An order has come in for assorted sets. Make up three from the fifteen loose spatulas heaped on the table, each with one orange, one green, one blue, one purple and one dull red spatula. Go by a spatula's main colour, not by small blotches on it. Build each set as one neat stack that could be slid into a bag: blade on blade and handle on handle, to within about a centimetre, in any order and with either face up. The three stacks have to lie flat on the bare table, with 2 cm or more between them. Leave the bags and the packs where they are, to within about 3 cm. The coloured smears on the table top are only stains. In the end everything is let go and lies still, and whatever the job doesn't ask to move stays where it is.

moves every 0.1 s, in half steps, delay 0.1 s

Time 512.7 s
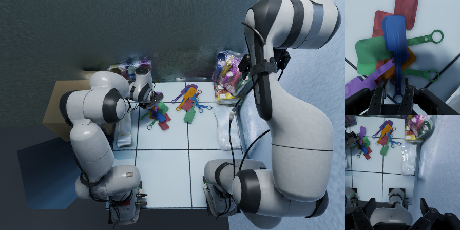C561 R576649368500600499600500507090e567638271 L462792424501600499428500431036e434649339

L497526493
L499524494
L499522494
L501516494
L501512494
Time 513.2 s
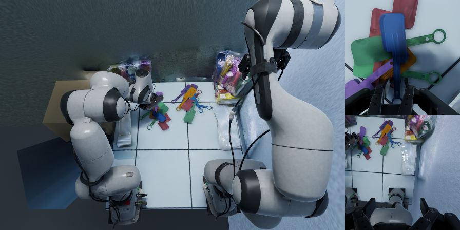C561 R576649369500600499600500507090e567638271 L461795424501600499428500431036e433650341

L501510494
L501510494
L501510494
L501508494
L501506494
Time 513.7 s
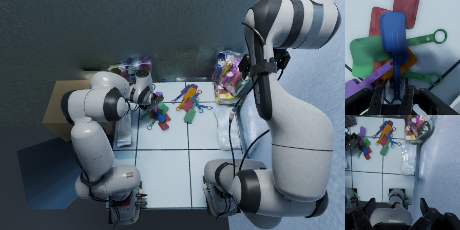C561 R576649369500600500600500507090e567638271 L461795424500600500429500430036e434650341

L499502496
hold
hold
hold
hold
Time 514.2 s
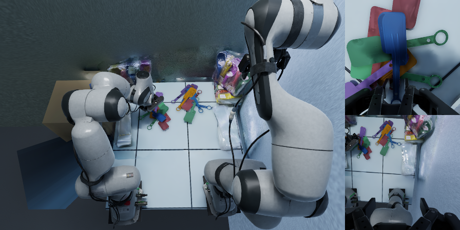C561 R576649369500600500600500507090e567638271 L462796423500600500429500429036e434650341

hold
L500498500500500500464
L500500500500500500464
L500500500500500500465
L500500500500500500481
L500500498500500500487
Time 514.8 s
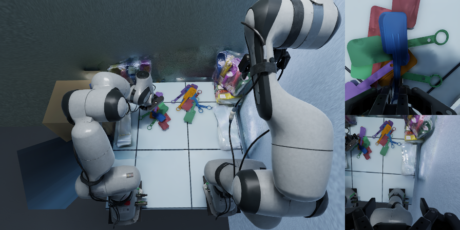C561 R576649369500600500600500507090e567638271 L462796423500600500429500429013e434650341

L500500498500500500487
L500490498500500500487
L500480498
L500462498
L500446498
L501436496
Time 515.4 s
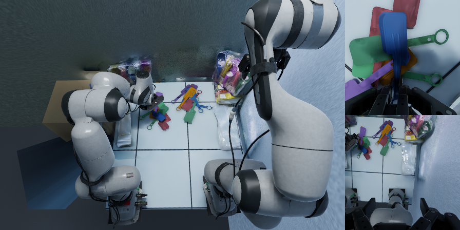C561 R576649369500600500600500507090e567638271 L462795424500600501429501429013e434650340

L500434490
L501444486
L501454484
L501468484494500497490
L501478484494500497490
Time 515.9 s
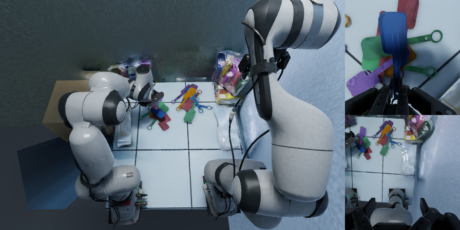C561 R576649369500600500600500507090e567638271 L461786425498600503430500429013e435646335

L503486486495502495490
L505488487495502495490
L505490487495502495490
L505488487495502495490
L502488490494502497490
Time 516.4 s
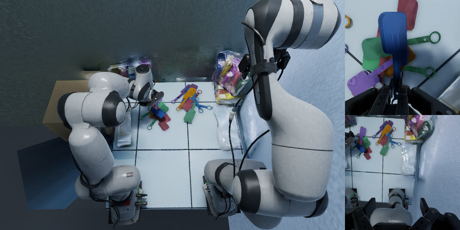C561 R576649369500600500600500507090e567638271 L461785424499600502430500429013e435645334

L499490494
L499494496
hold
hold
hold
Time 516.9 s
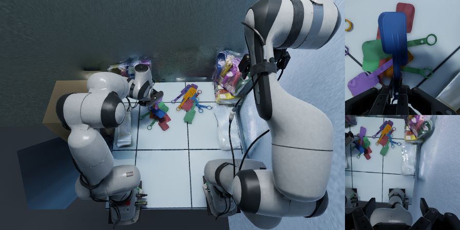C561 R576649369500600500600500507090e567638271 L461783423500600500429500429013e435644333

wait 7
L507502495500490500490
L513502486500480500490
L532502463502452500490
L548502440504426503490
L572498412505402505490
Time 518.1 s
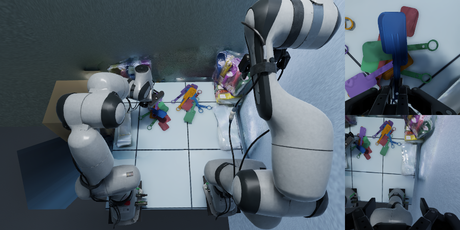C561 R576649369500600500600500507090e567638271 L463785420500600498439499421013e436644332

L559492426505424505490
L563486415507416505490
L540484443507436503490
L549488428507420505490
L535490446507438503490
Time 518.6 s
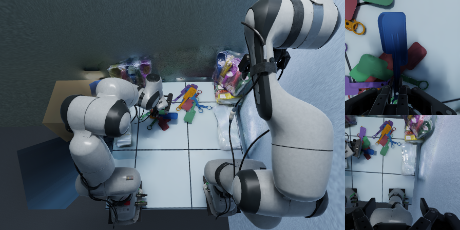C561 R576649369500600500600500507090e567638271 L475785406498600497481497402013e441641326

L553492427507422505490
L541492447507438503490
L557492426506418503490
L571490410506404503490
L557490426506420503490
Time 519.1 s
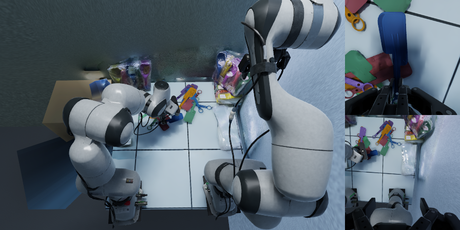C561 R576649369500600500600500507090e567638271 L485785392496600496530497405013e445638319

L568488411505412505490
L577488399505396505490
L588492381503380505490
L597494368501372504490
L586506382501378504490
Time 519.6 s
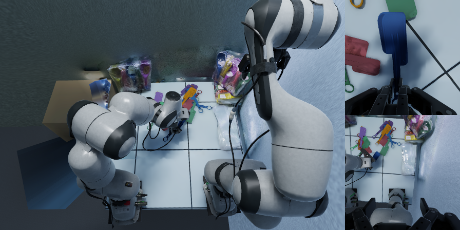C561 R576649369500600500600500507090e567638271 L500786373497600492582498443013e449637313

L572516402503388505490
L549534438504414503490
L534548462504436501490
L524552482502460498490
L518552493503478496490
